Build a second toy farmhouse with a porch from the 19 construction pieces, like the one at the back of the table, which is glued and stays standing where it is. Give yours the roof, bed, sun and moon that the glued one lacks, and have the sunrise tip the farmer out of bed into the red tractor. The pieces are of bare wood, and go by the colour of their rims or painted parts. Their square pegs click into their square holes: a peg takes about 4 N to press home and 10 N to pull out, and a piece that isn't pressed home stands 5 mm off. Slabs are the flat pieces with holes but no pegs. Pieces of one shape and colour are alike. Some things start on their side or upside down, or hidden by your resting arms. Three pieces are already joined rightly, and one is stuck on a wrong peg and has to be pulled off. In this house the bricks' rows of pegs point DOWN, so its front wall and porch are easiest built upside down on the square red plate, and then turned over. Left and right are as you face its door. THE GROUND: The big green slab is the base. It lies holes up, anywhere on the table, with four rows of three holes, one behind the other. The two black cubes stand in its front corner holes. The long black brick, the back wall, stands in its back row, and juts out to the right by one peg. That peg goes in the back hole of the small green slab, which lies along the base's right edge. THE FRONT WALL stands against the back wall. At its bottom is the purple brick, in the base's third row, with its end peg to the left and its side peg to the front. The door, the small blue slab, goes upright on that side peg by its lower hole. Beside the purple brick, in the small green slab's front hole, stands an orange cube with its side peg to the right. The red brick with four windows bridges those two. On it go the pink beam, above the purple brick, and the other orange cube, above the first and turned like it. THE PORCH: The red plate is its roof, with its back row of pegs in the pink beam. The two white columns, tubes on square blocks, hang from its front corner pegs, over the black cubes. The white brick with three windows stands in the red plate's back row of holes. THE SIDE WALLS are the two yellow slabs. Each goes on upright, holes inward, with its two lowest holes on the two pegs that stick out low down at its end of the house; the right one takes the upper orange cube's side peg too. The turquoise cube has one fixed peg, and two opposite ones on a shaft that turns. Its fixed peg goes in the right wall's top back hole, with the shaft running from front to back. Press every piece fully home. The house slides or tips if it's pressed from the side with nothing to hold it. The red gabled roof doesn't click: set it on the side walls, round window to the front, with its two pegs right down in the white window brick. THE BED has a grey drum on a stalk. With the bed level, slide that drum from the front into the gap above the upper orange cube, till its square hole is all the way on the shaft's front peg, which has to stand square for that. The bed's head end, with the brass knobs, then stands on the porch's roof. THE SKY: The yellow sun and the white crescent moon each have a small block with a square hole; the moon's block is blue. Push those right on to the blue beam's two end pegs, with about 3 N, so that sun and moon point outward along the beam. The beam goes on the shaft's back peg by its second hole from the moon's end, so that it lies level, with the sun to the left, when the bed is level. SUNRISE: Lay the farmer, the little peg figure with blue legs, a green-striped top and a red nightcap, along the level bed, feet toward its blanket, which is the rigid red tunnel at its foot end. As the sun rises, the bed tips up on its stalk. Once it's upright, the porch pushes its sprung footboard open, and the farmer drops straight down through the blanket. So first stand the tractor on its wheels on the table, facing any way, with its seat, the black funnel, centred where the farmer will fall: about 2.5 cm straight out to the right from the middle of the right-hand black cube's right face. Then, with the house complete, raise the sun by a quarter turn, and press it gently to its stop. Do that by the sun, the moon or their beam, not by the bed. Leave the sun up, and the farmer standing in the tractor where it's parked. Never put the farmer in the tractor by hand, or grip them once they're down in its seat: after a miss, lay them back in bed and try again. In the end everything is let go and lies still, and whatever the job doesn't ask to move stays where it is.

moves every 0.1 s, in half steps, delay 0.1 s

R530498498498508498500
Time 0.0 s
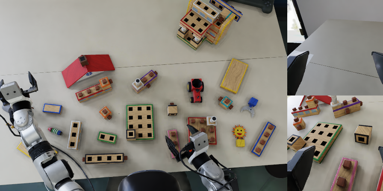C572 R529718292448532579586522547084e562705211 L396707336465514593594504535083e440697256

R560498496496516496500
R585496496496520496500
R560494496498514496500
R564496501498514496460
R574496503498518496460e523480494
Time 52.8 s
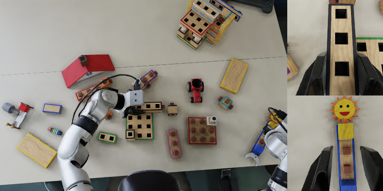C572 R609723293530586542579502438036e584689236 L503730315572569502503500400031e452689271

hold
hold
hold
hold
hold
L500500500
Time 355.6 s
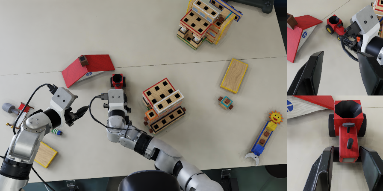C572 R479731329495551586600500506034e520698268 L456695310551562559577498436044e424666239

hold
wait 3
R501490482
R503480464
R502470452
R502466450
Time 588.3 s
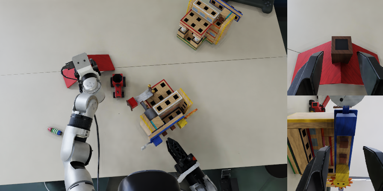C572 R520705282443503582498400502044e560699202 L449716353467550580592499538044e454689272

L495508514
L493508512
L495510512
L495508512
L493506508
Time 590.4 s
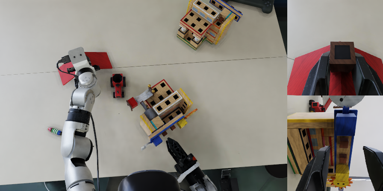C572 R520705282443503582498400502044e560699202 L445712357470549582594499534024e454685274

L461472511513524493490
L461472507515532493490
L454466497516536497490
L465470487516540497490
L476472476516540499490
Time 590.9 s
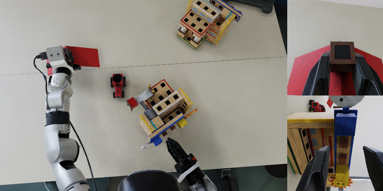C572 R520705282443503582498400502044e560699202 L435705358496540592599492508024e445681270

L482478467514540501490
L493484457512542503490
L505480456512544503490
L520490449510544503490
L522494443508544505490
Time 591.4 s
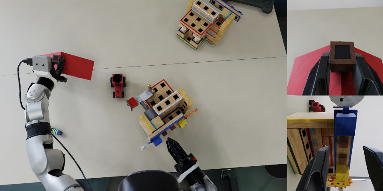C572 R520705282443503582498400502044e560699202 L433703348524534591597494477024e437681263

L527494440508542507490
L530494440506542506490
L535502436504542506490
L539502437504542506490
L541510437499540508490
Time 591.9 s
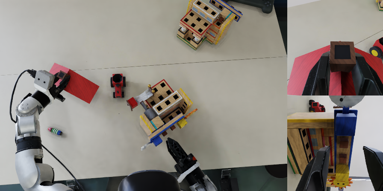C572 R520705282443503582498400502044e560699202 L440707334551537578584499446024e431682254

L541512439497538510490
L525504462500524506490
L523508464498522504490
L521510465498520504490
L523514462496520506490
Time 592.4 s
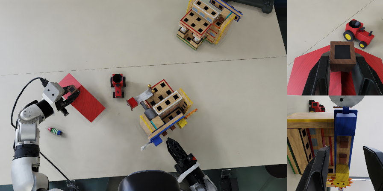C572 R520705282443503582498400502044e560699202 L448710324564542564570501429024e429682250

L512506477500512504490
L509504483500510504490
L507504486500508502490
L507506484498508502490
L503504486498506502490
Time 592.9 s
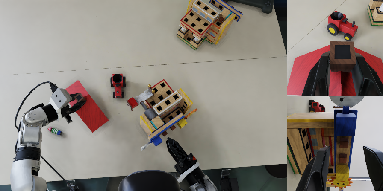C572 R520705282443503582498400502044e560699202 L453713319570547554561501421024e428682248

L501502488498504502490
L501502490500504502490
L501502492498504502490
L501502492498504502490
L496498496
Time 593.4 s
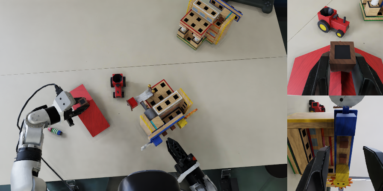C572 R520705282443503582498400502044e560699202 L455716315572551547555500417024e428682248

L494494500
L490492503
L490492503
L490492503
L490492503
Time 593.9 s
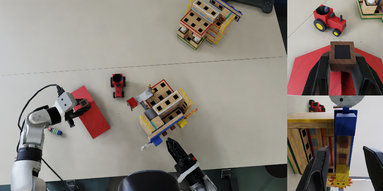C572 R520705282443503582498400502044e560699202 L456716315572551546554500416024e428682248

L492492505
L494494504
L496496502
hold
hold
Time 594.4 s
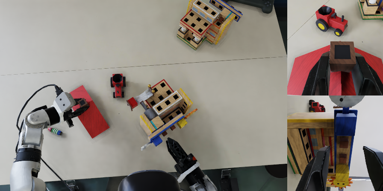C572 R520705282443503582498400502044e560699202 L455715315572550548555500417024e428682247

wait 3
L500508500
L500514502
L500518502500500498490
L500520500
L502520498
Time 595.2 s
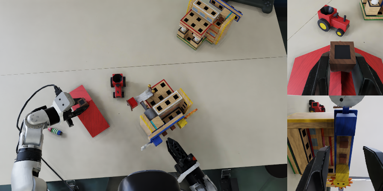C572 R520705282443503582498400502044e560699202 L454716316572549549556500417024e428683248

L502518498
L504516498
L504514498
L504510496
L504510496
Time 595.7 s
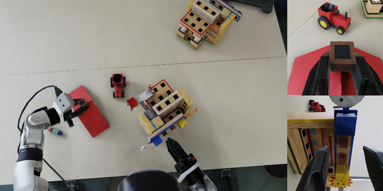C572 R520705282443503582498400502044e560699202 L454718316572548549557500418024e429684248

L504510496
L504510496
L504508496
L504508496
L502508496
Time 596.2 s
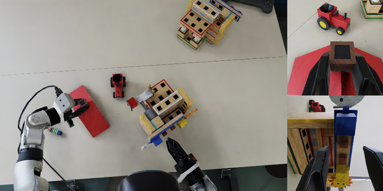C572 R520705282443503582498400502044e560699202 L455718316573548549556500417024e429684248

L502508496
L502508496
L502506496
L502506496
L502506496
L502506496
L502506496
L500506496
L502506496
L502506496496500500514
L502506496496500500514
L500500498498500498510
L500490504
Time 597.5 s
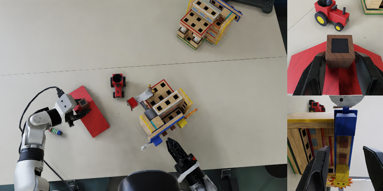C572 R520705282443503582498400502044e560699202 L455720315572551548556499417036e429685248

L500490504
L500492504
L500492504
L498494504
L498496504
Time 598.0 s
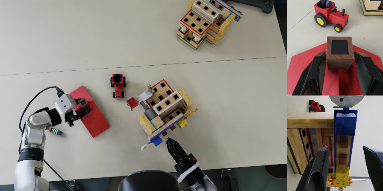C572 R520705282443503582498400502044e560699202 L455720315573550548556499417036e429685248

hold
hold
hold
hold
L487490491
L471480480
